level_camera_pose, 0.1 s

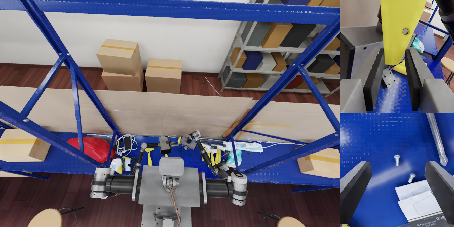R 201 1417 489, 1 100 4, -88 -1 48, 42. L 94 1230 452, 97 18 14, 19 -31 -93, 16. Camera 1464, 2 85 53, 100 -2 0
R550854372501600504412499548042 L524808363597518514519469407016

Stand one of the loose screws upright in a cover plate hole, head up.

R550856372505600508410501544043 L524808363597518514519469407011
